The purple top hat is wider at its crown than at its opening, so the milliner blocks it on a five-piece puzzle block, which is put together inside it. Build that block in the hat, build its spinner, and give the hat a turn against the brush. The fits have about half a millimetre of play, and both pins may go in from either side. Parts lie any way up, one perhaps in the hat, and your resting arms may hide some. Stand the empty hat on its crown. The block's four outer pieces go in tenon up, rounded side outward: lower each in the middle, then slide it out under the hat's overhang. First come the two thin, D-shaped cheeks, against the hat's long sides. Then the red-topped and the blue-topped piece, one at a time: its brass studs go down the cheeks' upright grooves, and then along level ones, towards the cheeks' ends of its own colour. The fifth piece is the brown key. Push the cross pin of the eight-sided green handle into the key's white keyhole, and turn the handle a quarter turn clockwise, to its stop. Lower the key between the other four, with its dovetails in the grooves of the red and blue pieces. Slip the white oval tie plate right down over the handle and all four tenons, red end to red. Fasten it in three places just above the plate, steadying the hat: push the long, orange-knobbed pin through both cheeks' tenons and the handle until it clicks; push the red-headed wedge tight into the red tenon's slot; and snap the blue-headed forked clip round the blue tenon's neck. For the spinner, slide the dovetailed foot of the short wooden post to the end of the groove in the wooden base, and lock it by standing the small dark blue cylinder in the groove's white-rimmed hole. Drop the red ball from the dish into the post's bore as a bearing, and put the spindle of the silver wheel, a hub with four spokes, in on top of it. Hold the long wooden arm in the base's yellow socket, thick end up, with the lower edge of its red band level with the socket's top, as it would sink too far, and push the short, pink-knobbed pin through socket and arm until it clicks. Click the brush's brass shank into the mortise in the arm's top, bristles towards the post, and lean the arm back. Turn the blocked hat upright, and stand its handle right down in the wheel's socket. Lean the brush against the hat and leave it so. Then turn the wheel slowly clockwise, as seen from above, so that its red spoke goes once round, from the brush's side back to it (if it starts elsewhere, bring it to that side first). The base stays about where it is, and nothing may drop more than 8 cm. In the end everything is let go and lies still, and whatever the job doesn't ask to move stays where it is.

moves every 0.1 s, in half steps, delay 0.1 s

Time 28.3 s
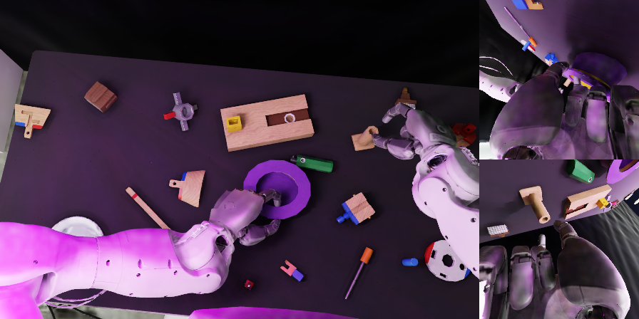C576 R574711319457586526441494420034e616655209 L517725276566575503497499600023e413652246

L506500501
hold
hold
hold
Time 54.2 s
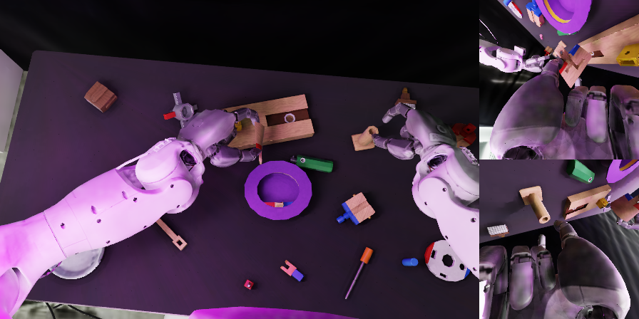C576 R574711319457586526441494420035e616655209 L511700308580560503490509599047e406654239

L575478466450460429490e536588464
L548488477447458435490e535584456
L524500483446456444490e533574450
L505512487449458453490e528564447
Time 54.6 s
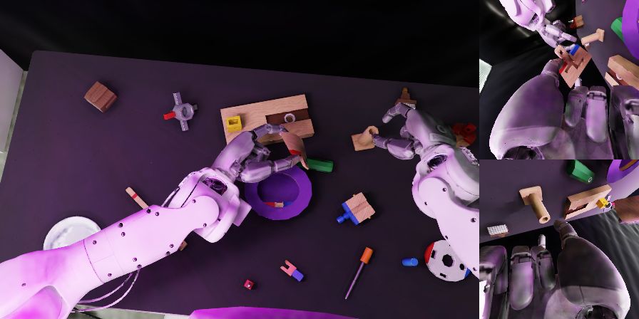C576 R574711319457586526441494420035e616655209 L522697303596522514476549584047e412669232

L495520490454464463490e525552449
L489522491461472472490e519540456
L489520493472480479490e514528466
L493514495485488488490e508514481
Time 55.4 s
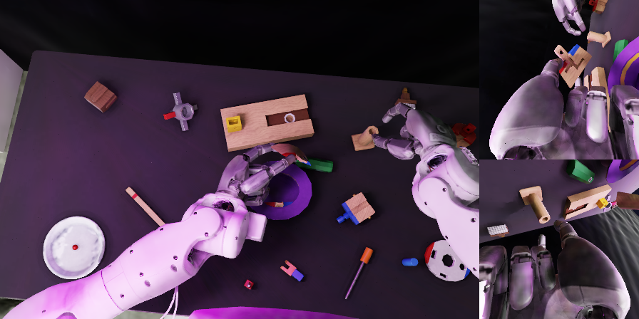C576 R574711319457586526441494420035e616655208 L520702301593503538475581553047e418681220

hold
R483496496506496499500e499504494
R446486482518490502500e500514482
R408470468529484507500e501524470
R391454456535480510500e500528464
R400446452535482510500e500524464
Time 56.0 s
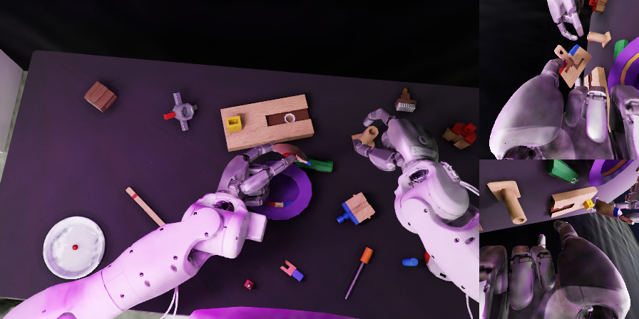C576 R560706314451580535448506415035e616658205 L520702301593503538475581553047e418681220

R436460465525488507500e501514474
R476484484508496503500e501506490
R498496496
hold
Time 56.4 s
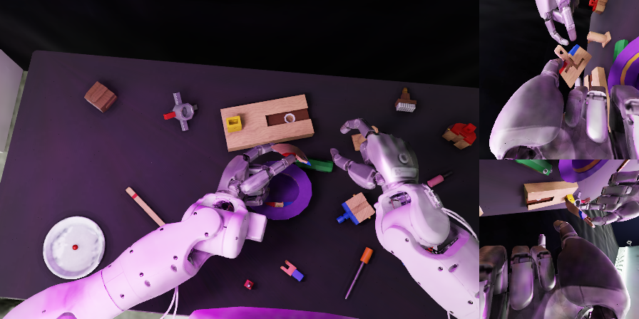C576 R549700308445572542454516413035e616661200 L520702301593503538475581553047e418681220

hold
hold
R478494486510496503500e497510490
R428474449532486513500e493528469
R394452415547478521500e489538451
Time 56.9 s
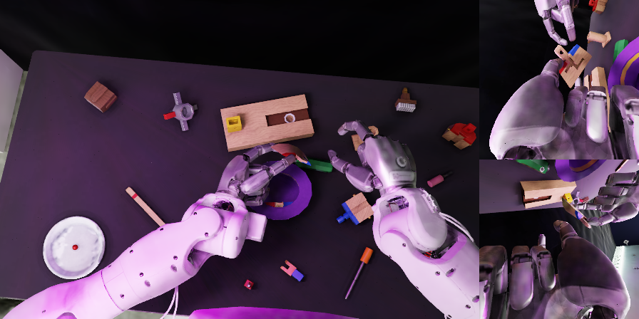C576 R544698306442568546456522413035e615662198 L520702301593503538475581553047e418681220

R419454422538484518500e489530457
R468478465517494508500e496514480
R493496495
hold
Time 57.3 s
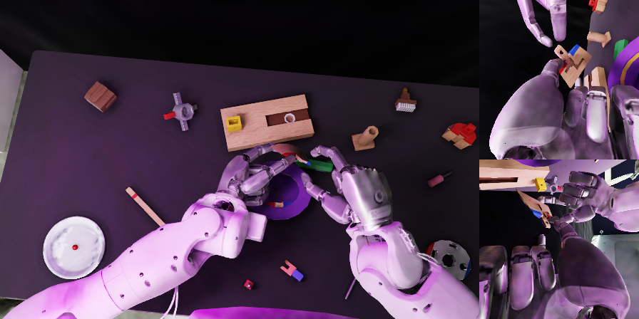C576 R532691294432551553461536415035e614667192 L520702301593503538475581553047e418681220

hold
hold
R494500503500500500484
R493504507500500500484
R493506507500500500493
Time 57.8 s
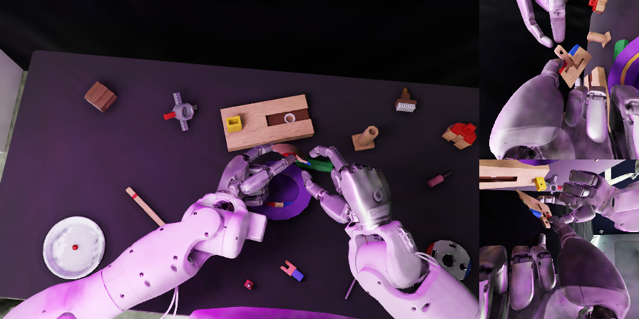C576 R531691295432551553461536415024e613668192 L520702301593503538475581553047e418681220

R492506505
R492504505
R492504505
R494504505
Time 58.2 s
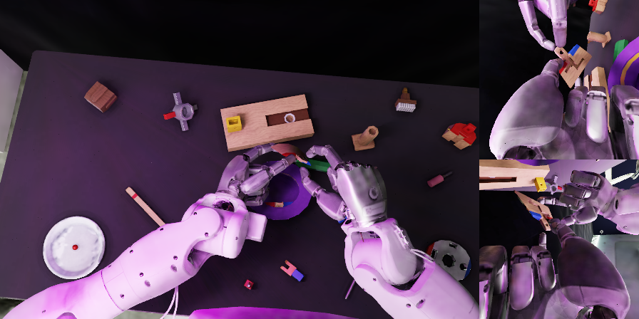C576 R529692296432551553461536415020e612670193 L520702301593503538475581553047e418681220

R494504505
R494504505
R494504505
R496504504e490514497
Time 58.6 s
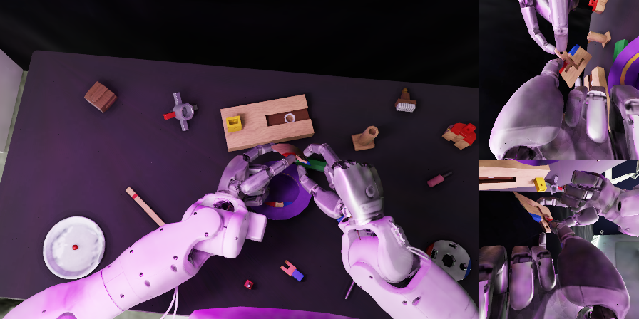C576 R528693297432551553461536415020e611671194 L520702301593503538475581553047e418681220

R496504502e489514495
R494504503
R494504505
R494504505
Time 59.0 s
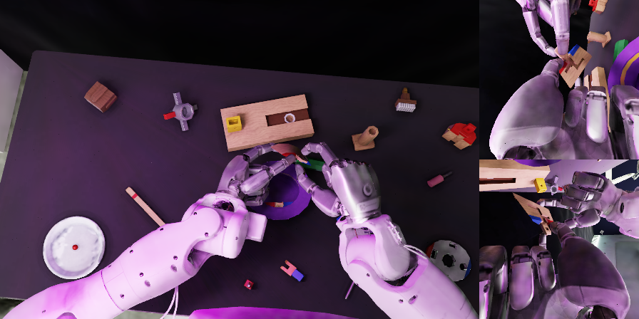C576 R528694298432551553461536415020e609673194 L520702301593503538475581553047e418681220

R494504503
R496502502
R498502502500500498480
R498502500500500498480
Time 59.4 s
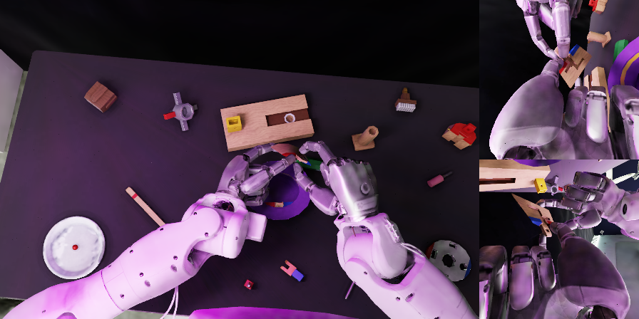C576 R527694299433551553461536415012e608673194 L520702300593503538475581553047e418681220

hold
hold
hold
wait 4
L500500500500500500518
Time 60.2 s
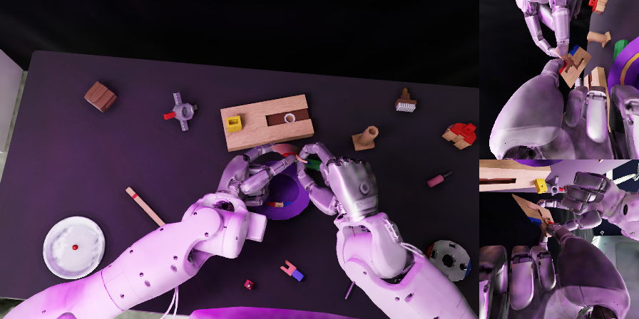C576 R527694299433552553461536415003e608673195 L520702300593504538475581553047e418681220

L500500500500500500518
L500500500500500500517
hold
hold
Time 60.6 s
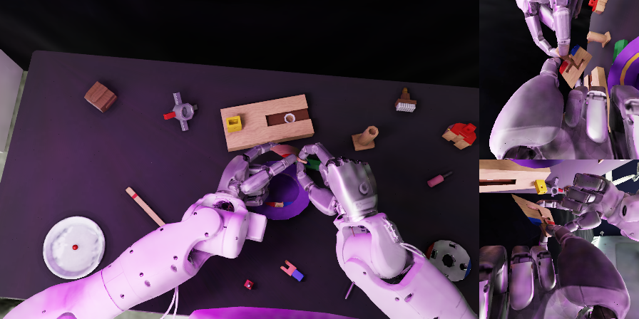C576 R527695298433552553461536415003e608673195 L520702300593504538475581553058e417681220

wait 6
L481500494e484498486
L446498480e457494458
L437500475e453490453
L466504486e475494477
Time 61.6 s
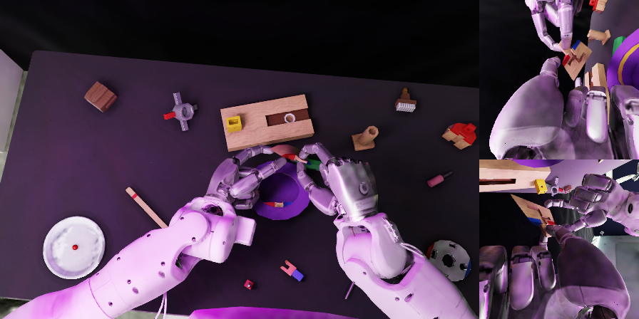C576 R527694298433552553461536415003e608673195 L513701298593503538476581553059e414681216

L492502497
hold
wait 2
L481498514505502510500e483482514
L431488548519504530500e450440540
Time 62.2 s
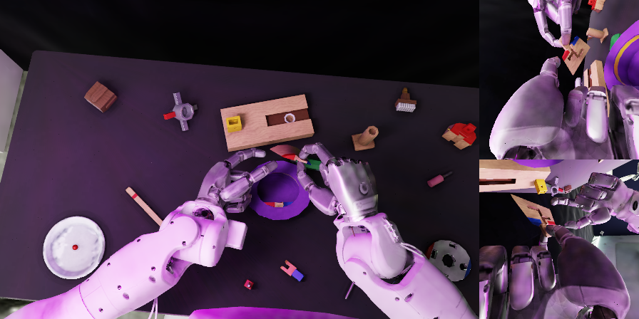C576 R527694298433552553461536415003e608673195 L510701298593505537474580554059e408676215

L385476575529500545500e427406548
L392474566524496538500e441418533
L447486532510496517500e475462511
L489498507
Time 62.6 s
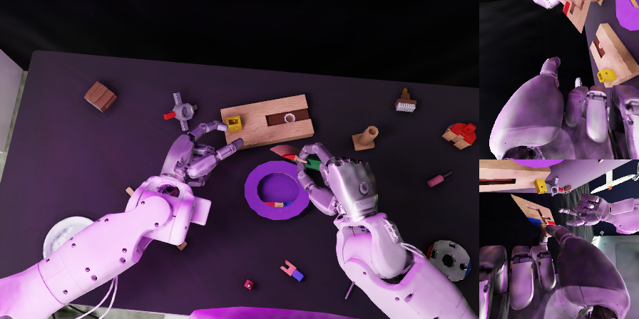C576 R527694298433552553461536415003e608673195 L492697309589521540457563564059e399665221

hold
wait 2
R494502501496498498500e501498506
R478512500485492496500e503488524
R462526498473484489500e505476546
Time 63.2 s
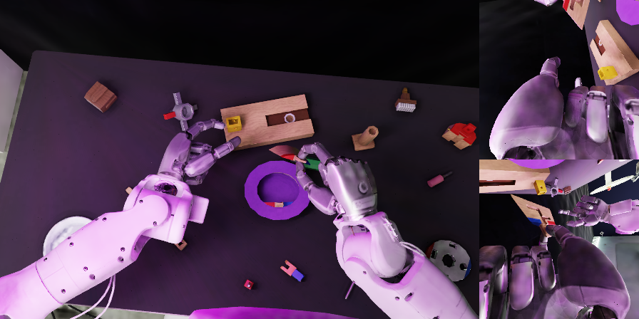C576 R525695298432554550463534414003e609672197 L491697310589522540456563564059e399664222

R457534493464476480500e506464560
R462536482461474472500e509454565
R477536474460474468500e509446561
R493534471463478470500e508446553
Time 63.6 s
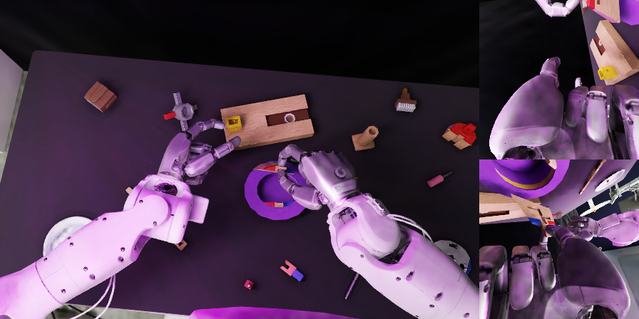C576 R517703295437575521483513402003e610665208 L491697310589522540456563564059e399664222

R505524473471484475500e506454540
R508514483484490484500e504472522
R505504493495496492500e501488508
hold
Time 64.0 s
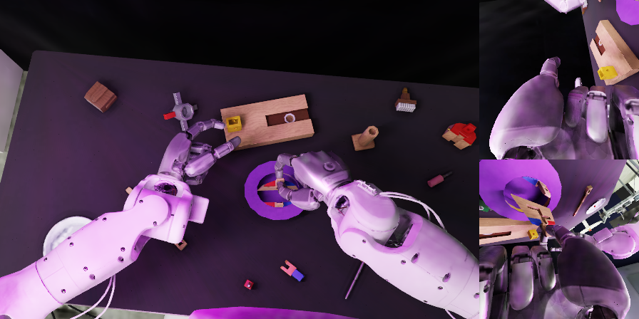C576 R517707290448585501494497400003e611657215 L491697310589522540456563564059e399664222

hold
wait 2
R502506500500502500500
R502512498504502502500
R502520498
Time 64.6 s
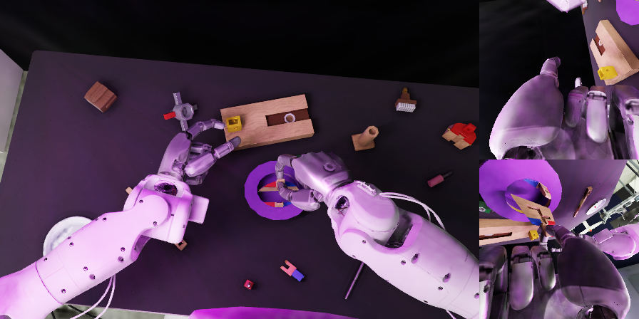C576 R518708290448586501494498400003e611657215 L491697310589522540456563564059e399664222

R502526500
R500522500
R498522498
R498524500
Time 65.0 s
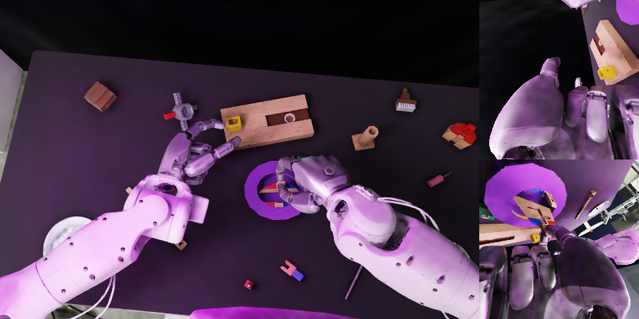C576 R518713290448585502493499400003e610658215 L491697310589522540456563564059e399664222

R498522500
R498520500
R498520498
R498520498
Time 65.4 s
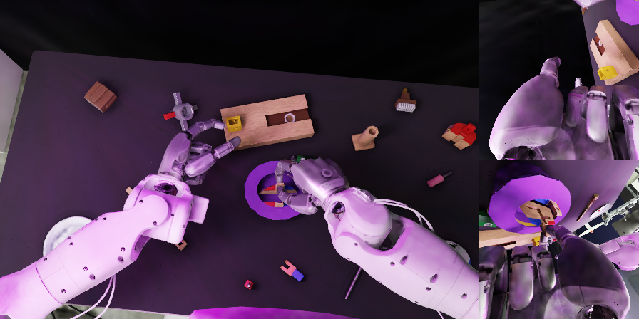C576 R518718290448585503493499400003e609660215 L491697310589522540456563564059e399664222

R498514500
R499510506
R499510510
R497508508
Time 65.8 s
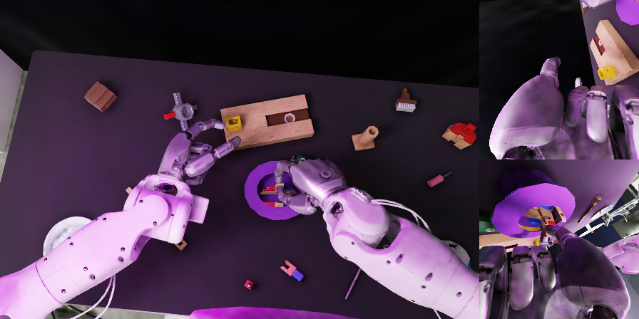C576 R518721291448585502493499400003e608661215 L491697310589522540456563564059e399664222

R497504508
R497500510
R499498510
R499498510
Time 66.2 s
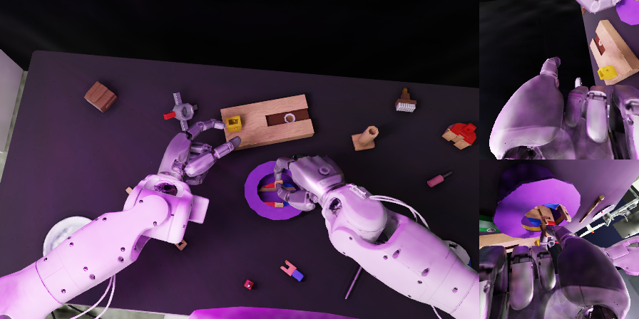C576 R518722293448585503493499400003e607662216 L491697310589522540456563564059e399664222

R499500510
R497500508
R497498506
R499498506
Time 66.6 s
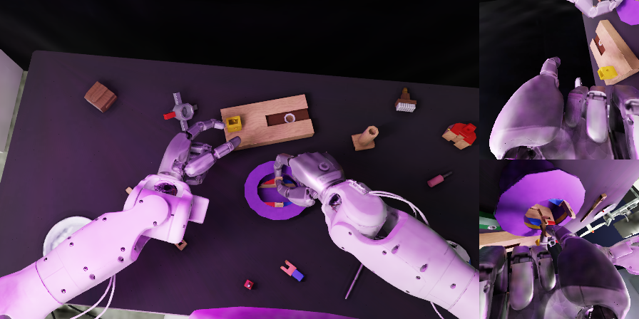C576 R518722295448585503493499400003e606662217 L491697310589522540456563564059e399664222

R499500506
R499500506
R499498506
R499498506
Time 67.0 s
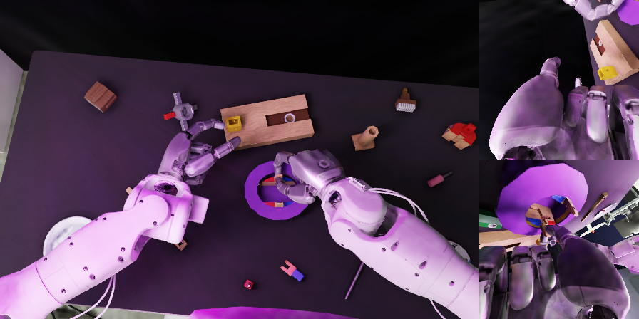C576 R518722296448585503493499400003e606662218 L491697310589522540456563564059e399664222

R499500506
R499500506
R499498508
R499498508
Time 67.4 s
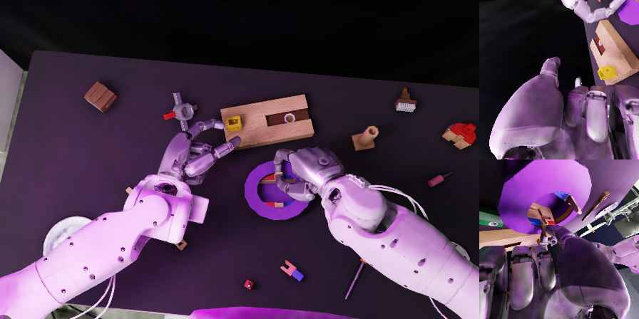C576 R518722297448585503493499400003e605662218 L491697310589522540456563564059e399664222

R499500506
hold
R498500502
hold
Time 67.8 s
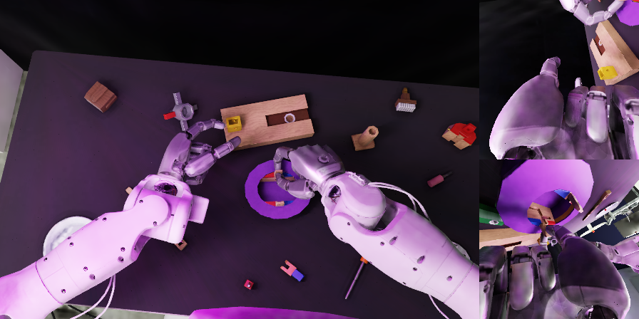C576 R518722298448585503493499400003e605662219 L491697310589522540456563564059e399664222

hold
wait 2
R498500502500500500517
R498500502500500500517
R500500502500500500509
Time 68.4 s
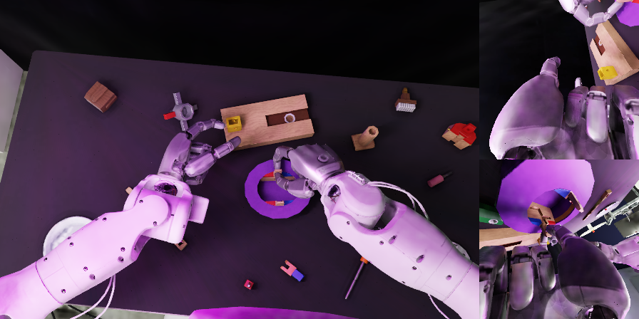C576 R518722299448585503493499400009e604662219 L491697310589522540456563564059e399664222

hold
R502488500
R506478499
R508478501
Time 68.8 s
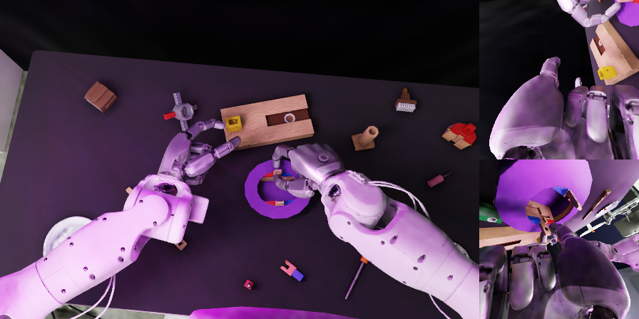C576 R518720299448585502494499400014e605662219 L491697310589522540456563564059e399664222

R508478501
R508474501
R508472501
R508474501
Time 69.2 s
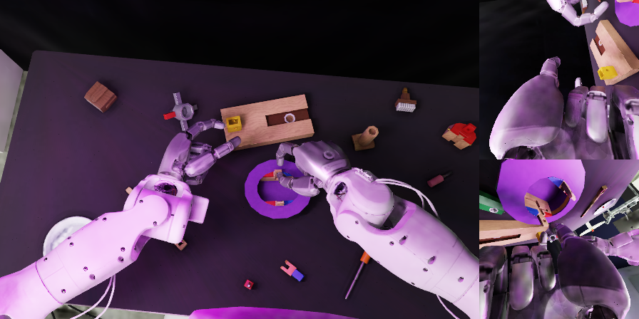C576 R519715299448585502494499400014e607659218 L491697310589522540456563564059e399664222

R510476501
R506486501
R502496502
hold
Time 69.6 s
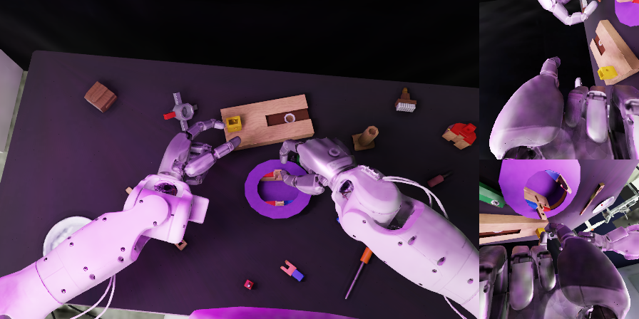C576 R521711299448585503493499400014e609658218 L491697310589522540456563564059e399664222

hold
R509502509500502498500e498500502
R532506531503504490500e496500504
R561510560506508479500e493498511
R591512583505514471500e490498517
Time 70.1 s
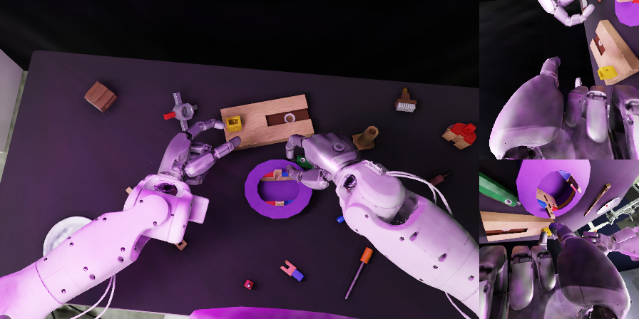C576 R528712305455589506490501401014e608657219 L491697310589522540456563564059e399664222

R621512598504518465500e486498520
R650512600502522462500e484496522
R671508594497528458500e482494524
R686504578491532457500e481494526
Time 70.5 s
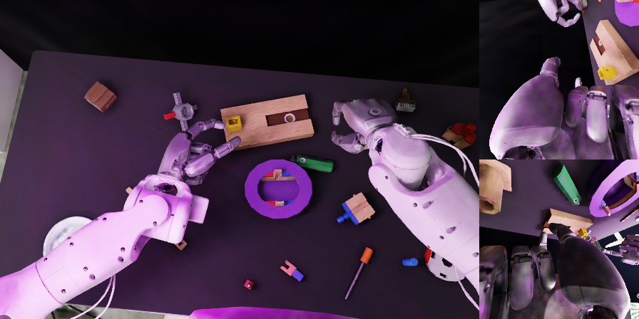C576 R560715326485598511474507404014e605657224 L491697310589522540456563564059e399664222

R693500554486536459500e481492526
R690500528482538464500e480492524
R677500503479536470500e482492522
R655504481477534474500e482492520
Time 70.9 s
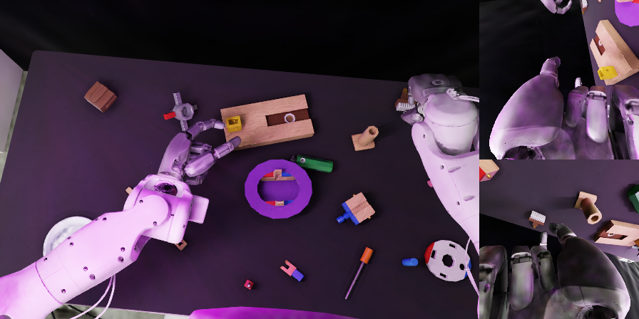C576 R601715333514599498451505413014e601655229 L491697310589522540456563564059e399664222

R631504468476532480500e484492518
R603504463478528486500e486494516
R569504466483520490500e491496511
R538504478489512493500e495498507
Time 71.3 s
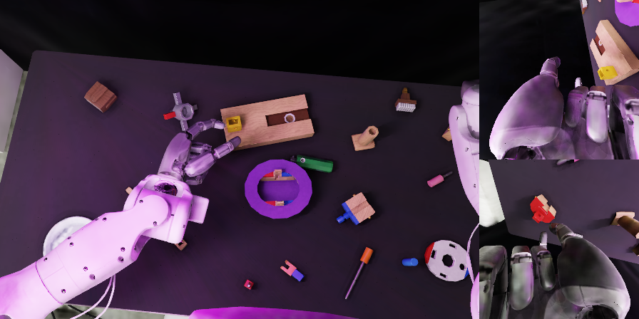C576 R624716325523595478434499425014e598654232 L491697310589522540456563564059e399664222

R513500493e498500502
hold
hold
hold
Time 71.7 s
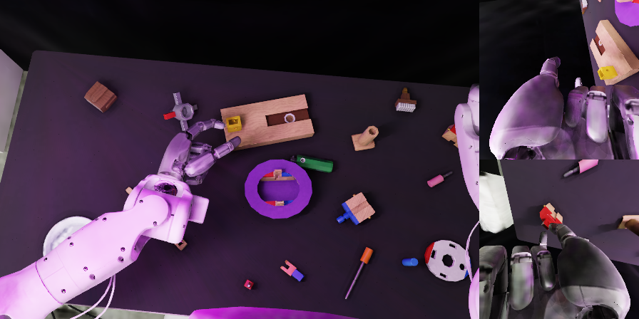C576 R626716324524594476433498426014e597653233 L491697310589522540456563564059e399664222

hold
R502512500500500500507
R506524499500502502507
R504520500
R502514500
R502516498
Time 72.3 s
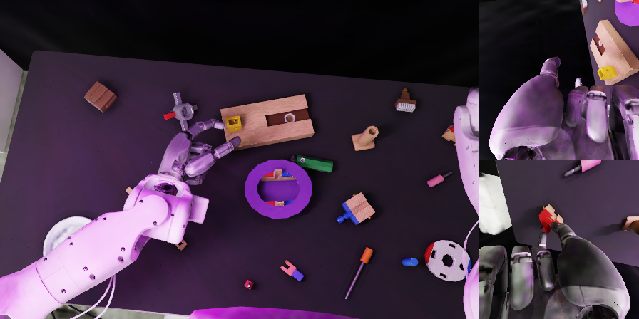C576 R627720324523594476432498427020e596654233 L491697310589522540456563564059e399664222

R502514498
R502510500
R500508500
R500506500
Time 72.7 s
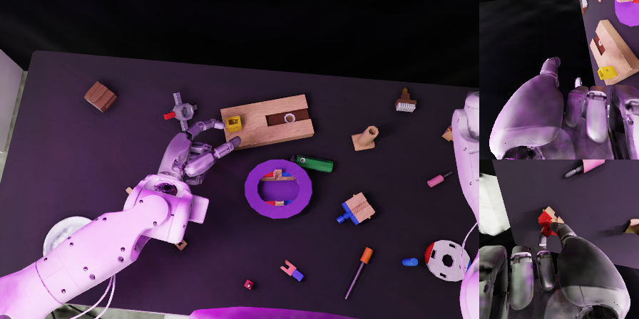C576 R627722323523594476432498427020e595655234 L491697310589522540456563564059e399664222

R500502500502500498478
R500500502502500498478
Re504492502
Re504492502
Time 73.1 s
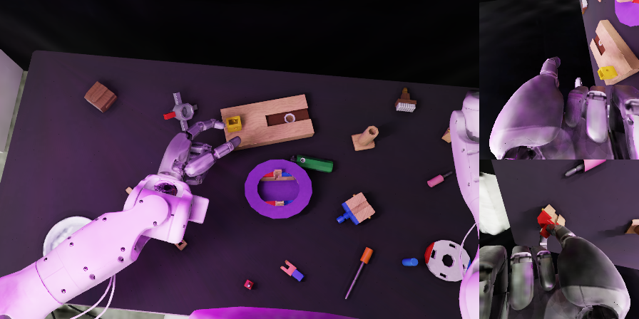C576 R627723324524594477432499427006e595655233 L491697310589522540456563564059e399664222

hold
R500492498
R500484498
R502478500
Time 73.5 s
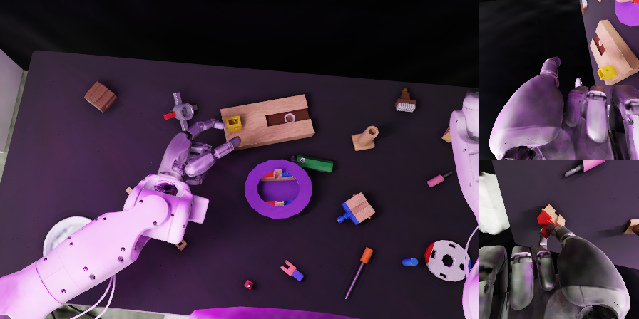C576 R627722323524594477432499427006e596654233 L491697310589522540456563564059e399664222

R500474500
R502472500
R502472500
R500472500
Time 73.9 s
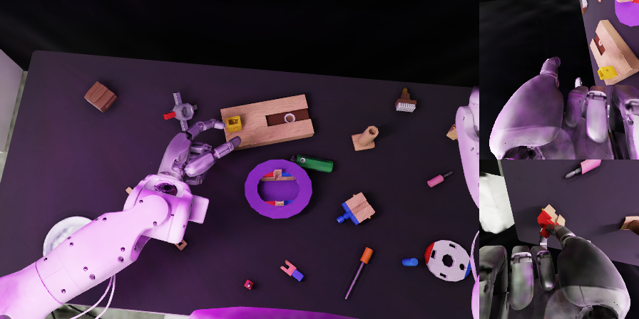C576 R627716324524594477432499427006e598653232 L491697310589522540456563564059e399664222

R500480500
R502492500
hold
hold
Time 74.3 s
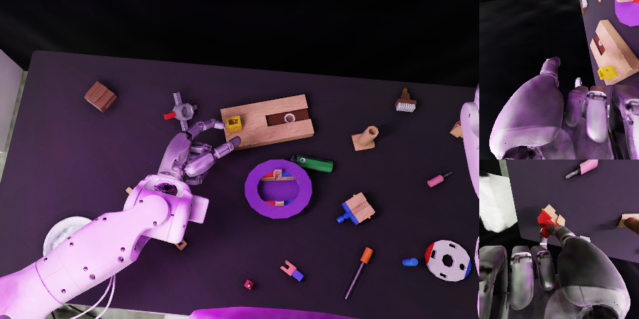C576 R627713324524594477432499427006e600652231 L491697310589522540456563564059e399664222

hold
hold
hold
hold
hold
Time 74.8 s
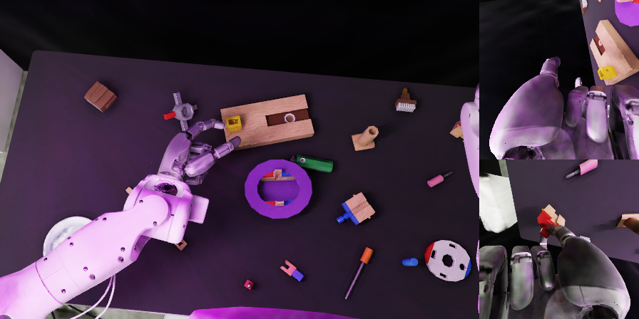C576 R627713324524594477432499427006e600651231 L491697310589522540456563564059e399664222

R498480504e504488502
R498430514502500500497e517462504
R498384516e526436501
R501368506e534426496
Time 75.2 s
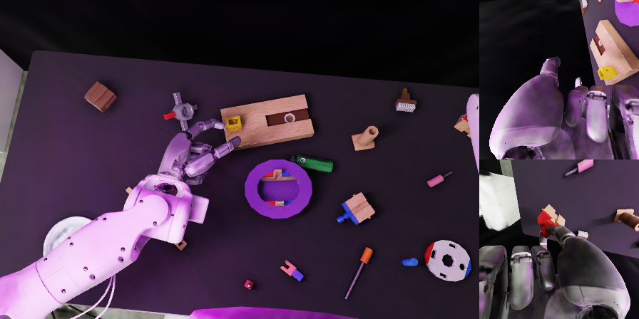C576 R626699326523595477432499427006e602644232 L491697310589522540456563564059e399664222

R501386494e531432489
R503428490e521456490
R503474494e510482495
R502496498
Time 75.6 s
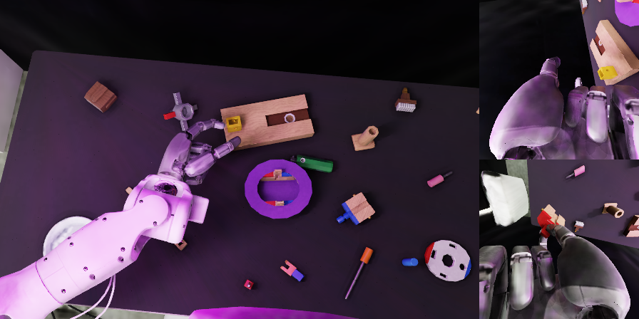C576 R627684325524595478432500427006e607635231 L491697310589522540456563564059e399664222

hold
hold
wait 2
R492498505502496500497e498498502
R470494523506486499497e496496504
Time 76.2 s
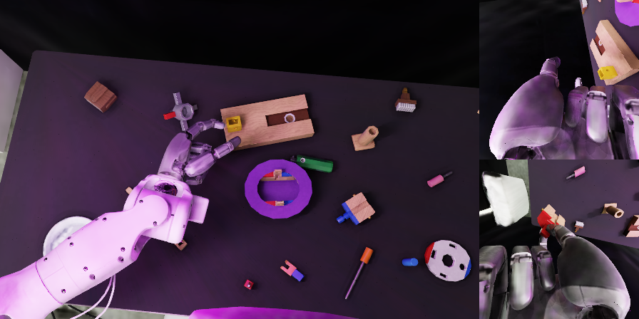C576 R626683325524595478432500426006e607634231 L491697310589522540456563564059e399664222

R441486547514474497497e493490509
R408480562519462494497e489486511
R377476570521448492497e487482513
R346478567523436491497e484478516
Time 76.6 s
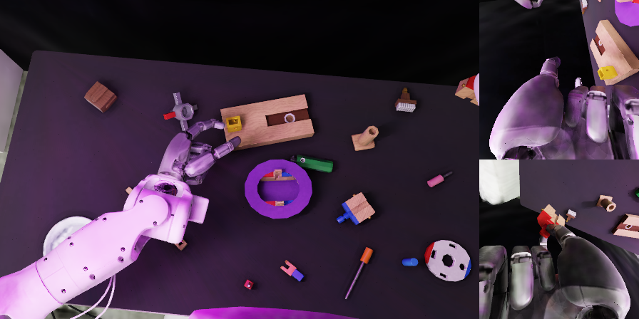C576 R611680335530595495451511413006e605631232 L491697310589522540456563564059e399664222

R319482552521426492497e484474516
R300490528517416492497e482472516
R289504499515410490497e482470516
R289520463509406489497e481468514
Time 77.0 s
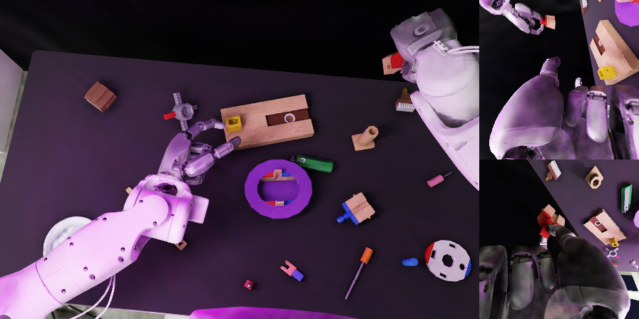C576 R571678344529592527508526404006e602626236 L491697310589522540456563564059e399664222

R301536425503404488497e481466514
R326548394498404486497e481466510
R357558371492408485497e481468510
R392562359488414483497e483470508
